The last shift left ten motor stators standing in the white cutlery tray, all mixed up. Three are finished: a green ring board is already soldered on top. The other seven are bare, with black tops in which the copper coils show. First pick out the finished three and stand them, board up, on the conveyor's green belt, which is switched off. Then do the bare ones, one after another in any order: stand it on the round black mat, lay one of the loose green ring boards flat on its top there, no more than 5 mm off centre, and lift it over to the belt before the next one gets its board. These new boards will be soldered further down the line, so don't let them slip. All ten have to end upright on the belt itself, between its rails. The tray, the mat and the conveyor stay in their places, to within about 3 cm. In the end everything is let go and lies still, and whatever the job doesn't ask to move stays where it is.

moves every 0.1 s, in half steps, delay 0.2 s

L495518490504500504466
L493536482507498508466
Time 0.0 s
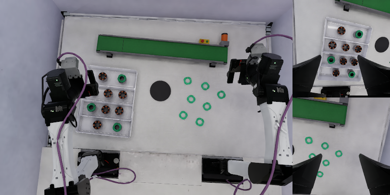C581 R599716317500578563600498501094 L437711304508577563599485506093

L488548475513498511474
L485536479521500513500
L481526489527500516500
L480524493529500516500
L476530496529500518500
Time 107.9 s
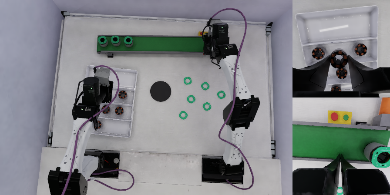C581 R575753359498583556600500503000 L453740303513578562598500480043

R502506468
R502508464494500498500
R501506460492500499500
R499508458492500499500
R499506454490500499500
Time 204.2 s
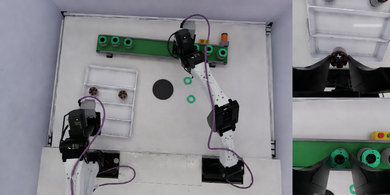C581 R543746359507570571599500490043 L440739264502588547600500497043

R502496502
R500496500
hold
hold
hold
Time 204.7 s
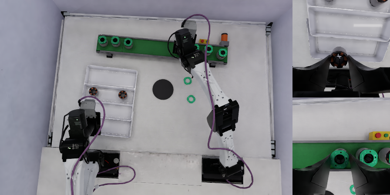C581 R544746360509570571599500488043 L440739264502588547600500497043

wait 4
R498504500500498500490
R498510498498498498490
R500512498
R500518498
R502524498496498498490
R502524498
R502520496
R500516496
R498514496
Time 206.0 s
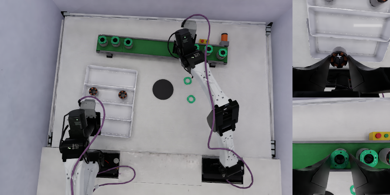C581 R543746360509570571599500488043 L440739264502588547600500497043

R498514496
R500514496
R500514498
R500514498
R498514496
R500514496
R500514496
R500512498
R498510498
R498504498
R498504498
R500504498
hold
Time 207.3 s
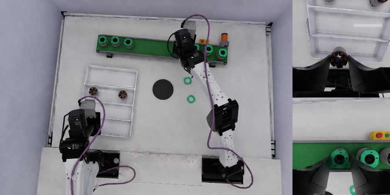C581 R543747360509570571599500488043 L440739264502588547600500497043

R500504498
R500504498
R498504498
R500504498
R500504498
hold
R500502498500500500514 L521502511502504500490
R500502498500500500514 L542500523502506500490
R500496500500502500514 L562500536504508500490
R502488500502502500500 L571498547506506498490
R502464500 L570496556508502497490
R502440500506502502500 L570492560510498497490
R502414500508502501500 L572490561512498497490
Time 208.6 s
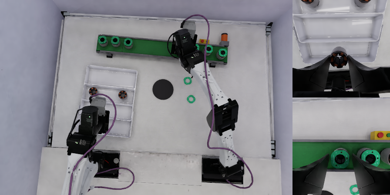C581 R543747360508571570599500489056 L450740267507589545599499487043

R502398498508502503500 L574490561512498497490
R503390482508502503500 L574488561514500497490
R502388470508502503500 L574490563514500497490
R504414440 L574492561514502497490
R503418418504500502500 L576490561512502497490
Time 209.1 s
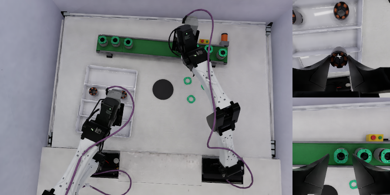C581 R543737360507569572599501489056 L467740276511588546598498479043

R512434409506492502516 L576490561512502497490
R513440421512482505516 L578488561512504495490
R524458440514474507512 L578490559512504495490
R533474454512468507500 L578492557512504495490
R540484461512464507500 L580492557512506497490
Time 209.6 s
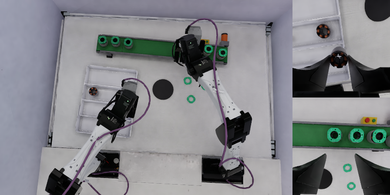C581 R547735342505575566600498496072 L482740286516587547596497473043

R550490465512462507500 L580492557512506497490
R548490461512460505500 L580490557512506497490
R540486461512456505500 L578490555512506495490
R536484462514456505500 L578490555512506495490
R535488458512454505500 L580492553510508495490
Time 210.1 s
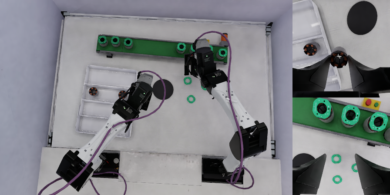C581 R558743331491578562599500515072 L497740295521585548594496466043

R539496453512454503500 L582492553510508497490
R539500453510454501500 L581492551510510497490
R537504453510454501500 L581494549508510497490
R535510454510454501500 L579496549508510497490
R531518456510458501500 L571516543504510502490
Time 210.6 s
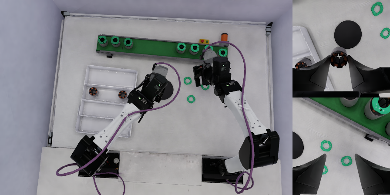C581 R569749320476579556593501537072 L513740304525583550592495461043

R527526458510460501500 L560538532498512506490
R512510475512470501500 L537538516496510506490
R503506486512476503500 L518546503495508508490
R496500496514484503500 L504542496495504508490
R496504498512488503500 L502540496495504508490
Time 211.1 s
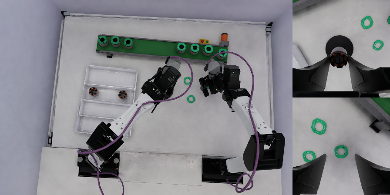C581 R576757312468581549585502552072 L523745311527584548590496457043

R496504496510490503500 L504532498497504508490
R498506498508494503500 L504530498496504506490
R498512500508496503500 L504522498498504506490
R498518498506498504500 L504518498
R496522496 L504518498498502504490
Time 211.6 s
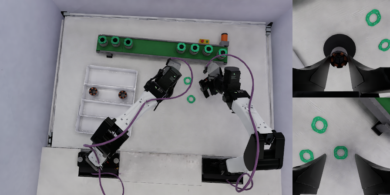C581 R575758312465579551582500557072 L523752311524587544590498457043

R496520496 L504514498
R496520496 L504514498498502504490
R496520494 L504514498
R496522494 L504516496498502504490
R497518492 L502514496
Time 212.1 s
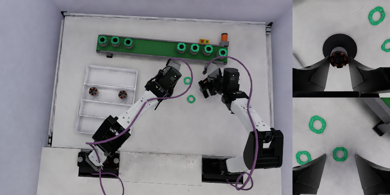C581 R575761313465578552582499557072 L523754311522588543590498457043

R498512494 L502510496
R496506494 L502506496
R496504494 L504502496
R497504492 L504502496
R497506492 L502502498
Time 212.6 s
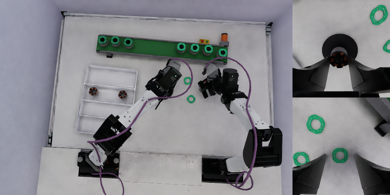C581 R575763313465578552582499557072 L523756310522588542590499457043

R497504492
R498500496
R498502494
R500502494
R500502494
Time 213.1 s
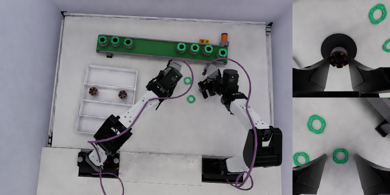C581 R575763313463576553582500558072 L523756310522588542590499456043

R500502494
R500502494
R502502494
R502502494
R502502494
R502502494
R502502494 L496514498498500504490
R502502494 L496526496496500506490
R502502494 L496526496496500504490
R502502496 L496518496
R502502496 L498510496
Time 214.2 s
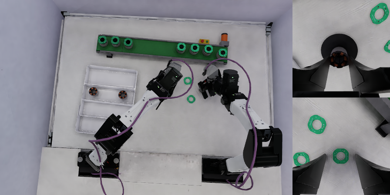C581 R575763313463576553582500558072 L523758310520589541590500456044

R502502496 L498510496
L498508496498500502514
L498506496498500502514
L500500498500500500513
L500494498
L493474486
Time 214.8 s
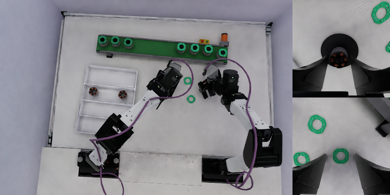C581 R575763313463576553582500558072 L523758310520589541590500456055

L488456475
L482432463
L477410451
L475396456
L471400460
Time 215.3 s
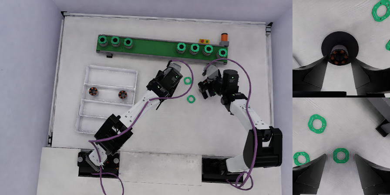C581 R575763312463576553581500558072 L522754308520589541589501455056

R502500500498500500460 L448428471500494500500
R504500500498500500460 L429448481502488498500
R502500502500500500460 L409462488506484498506
R500500502500500500462 L393476491508480497506
R500500502500500500462 L390486503510478495505
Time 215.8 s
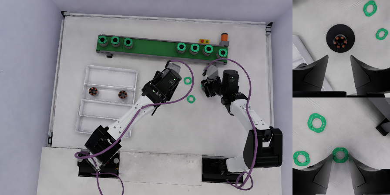C581 R575763312463577552581500558039 L516741304521588543590500456057

R500500502500500500462 L396490507512480493500
R500476502 L402492506514482493500
R500452502 L404492508516484493500
R496424502 L406490508516484495500
R491398509 L406492508516484495500
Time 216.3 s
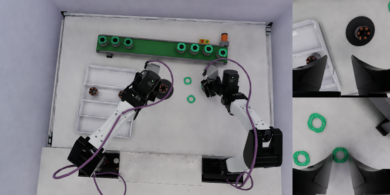C581 R575763311463578551581500558039 L498740304517586549594500467062

R475378522512498501490 L406492508516484495500
R464370528518498503490 L406496506516486495500
R439386520518498503490 L406496504516486495500
R421406511514496503490 L408496504516486495500
R408428506514498503490 L412498504514488495500
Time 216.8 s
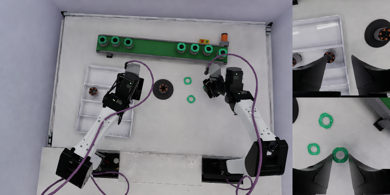C581 R574751308464581547581503558039 L480739306512581557598501478062

R404440510514500503490 L414498504514488495500
R405448512516502505490 L414500502514490495500
R403448518518502507490 L414502500514490495500
R399446523522502507490 L416500499514490497500
R397446525523502509490 L418500501516490497500
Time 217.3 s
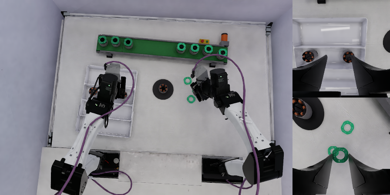C581 R557747301463583541578504562039 L460738307504576565600502491062

R394448527523502509490 L418502501516492497500
R396452529523504511490 L422506499514492497500
R418456535523504511490 L446504500512496497500
R424468535521506511490 L460508501512498497500
R432474536519506511490 L468512500510500495500
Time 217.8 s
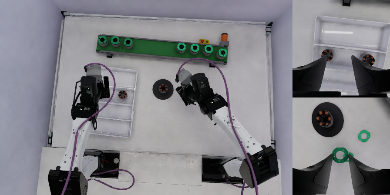C581 R543745298462583542576502565039 L444738308497572569600503502062

R428472539519504513490 L466516498510500495500
R426468539521502513490 L466514496510498495500
R439464544521502513490 L484512497508502497500
R447466544521502513490 L492516497506502498500
R451470545521502515490 L496516496506504496500
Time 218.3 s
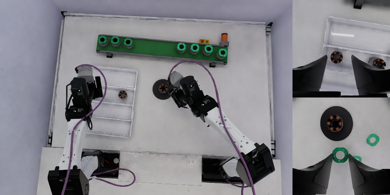C581 R535746296463583541576502565039 L436740309494570572600502506062

R451474541521502515490 L496522494506502496500
R448476539521502515490 L493528492
R448478537519500513490 L494530494
R450482535519500513490 L494528494
R456480535517500511490 L496526494
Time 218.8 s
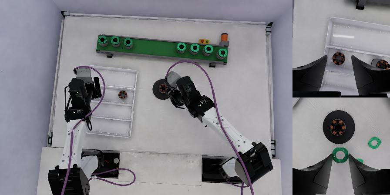C581 R532746296463582542577502564039 L434742309494568573600502506062

R458476537519502513490 L499524492
R462472537519502513490 L504520494
R462472539519502513490 L503518492
R464472536519500513490 L503518490
R464472536517500513490 L503518490
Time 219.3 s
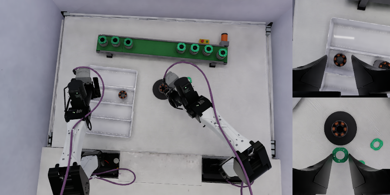C581 R531748296463582543577501564039 L433743310494567574600502506062

R466474534517500511490 L503518490
R472476530515500509490 L503516490
R480478525512500507490 L502508496
R489482517508500505490
R497490510
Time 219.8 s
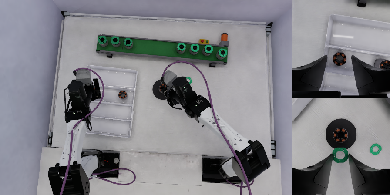C581 R527746299460578547576500565039 L433746308496568573600501505062

R500496504
hold
R504502498
R504502498
R504502498
R504502498
R504502498
R504502498
R504502498
R504502498
R489506513
R472508530
R462516539 L500520494494498500500
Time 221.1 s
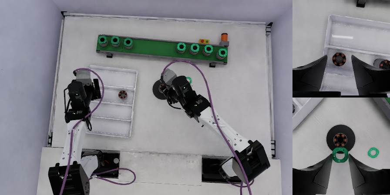C581 R526744301458576549576500565039 L433745309496567574600500504062

R466524536 L499536492488498499500
R479526517 L497540492486498499500
R486522507 L499544490486498499500
R488514501 L497536492488498499500
R488510501 L497532492490498499500
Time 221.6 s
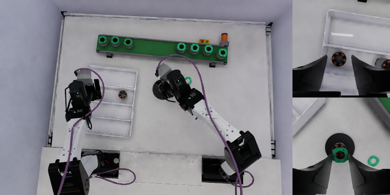C581 R521748307459577548576500564039 L433750308497571570600500505062

R488510503 L498530494490498501500
R488512503 L498524494492498501500
R488514501 L500522494492498501500
R490514501 L500520494492500501500
R490516499 L500524494492500501500
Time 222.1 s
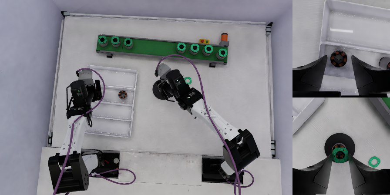C581 R521749308459578548577500564039 L433754307497575567600500505062

R492516497 L500520496492500501500
R492518495 L500514496
R494518494 L500508498
R493518492
R495518492
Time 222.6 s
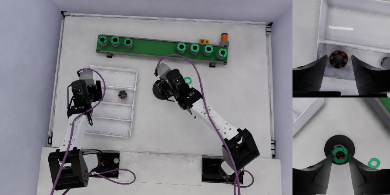C581 R521749309458577549577500564039 L433757306497577564600500505062

R495516492
R495516492
R499516490
R501512492
R504508496
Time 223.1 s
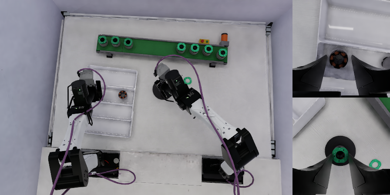C581 R520750308458576549576500565039 L433758306497577564600500505062

hold
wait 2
L500498502500500498494
L500498502502500500494
R502500500500500500518 L500498502502500500460
R502500500500500500518 L500496504502500500460
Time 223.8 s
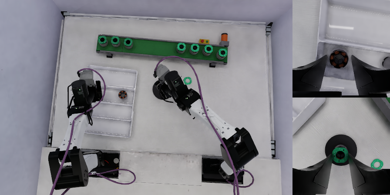C581 R520751308459577549576500565039 L433758305497578563600500505057

R500500500500500500518 L498496504502500500460
L498496502502498500460
R500510502509500509500 L500474502502500500460
R498520502519500517500 L500452502502500500460
R498526502526500522500 L500432502
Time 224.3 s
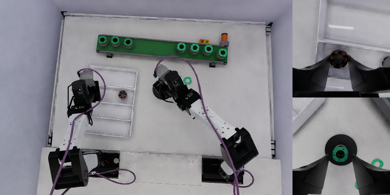C581 R520751308458577549576500565056 L433758305497578563600500505043

R491502515530500528500 L498416506
R478470531536502532500 L499414510508500501490
R473452540534500530500 L498434506506500500490
R478456530526500524500 L500448500
R484458525519500519500 L500456500
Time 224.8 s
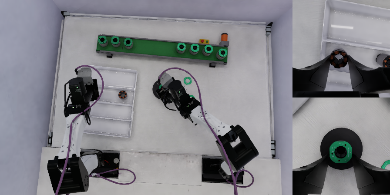C581 R522763305454570555577500564056 L433749306497578562600500505043

R485462519517498517500 L498454502
R489468515513498513500 L499448508508498501490
R491472511511498513500 L499448510510500501490
R491474511511498511500 L499448510510500501490
R491476509511498511500 L499450510510500501490
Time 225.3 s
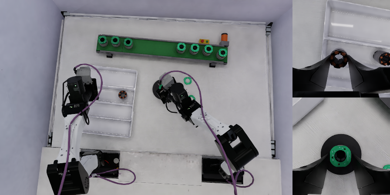C581 R520761307450562561577500564056 L433745304498580560600499505043

R491478509509498511500 L499454510510500501490
R493476509507498510500 L499460510510500501490
R493478509505498508500 L497464510510498501490
R492478507505498508500 L499466512510500501490
R494480506504498506500 L499466512510500501490
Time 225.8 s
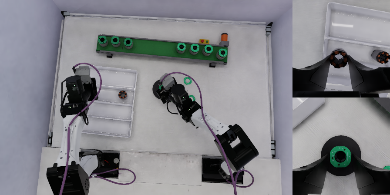C581 R520761308449559562577500564056 L433743304498580560600499505043

R494480506504498506500 L499468512510500499490
R496484504 L499478510508500499490
R498486502 L500492504
R500488504
R500488502 L500506500
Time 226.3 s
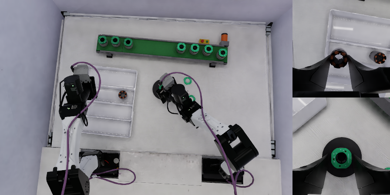C581 R519760308447557562576501565056 L433738306497577564600500505043

R500490502 L500504500
R500492502 L500504500
R500496500 L500506500
L500506500
L500504500
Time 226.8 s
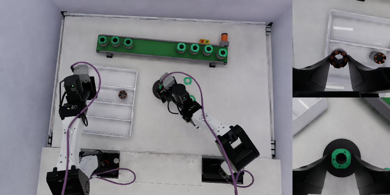C581 R519758308446556563576501565056 L433738306497577564600500505043

L500504500
L500504500
L500504500
R502502500500500500460 L500504500
R502502500500500500460 L500504500
R500502500498500500460 L500504500
R500502500498500498460 L500504500
R500482500498500498460 L500504500
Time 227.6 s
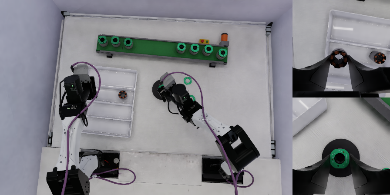C581 R519758308446556563576501565044 L433738306497577564600500505043

R500460500498500498460 L500504500
R500436500 L500504500
R496410504 L500504498
R491388515506500504490 L500504498
R487378519508500505490
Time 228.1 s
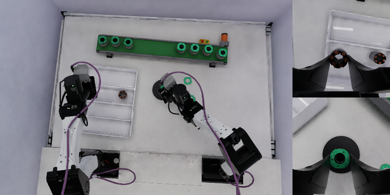C581 R520757306448559561576501565044 L433738306497577564600500505043

R489386517506500504490
R493398512
R495428508
R496452506
R496470506
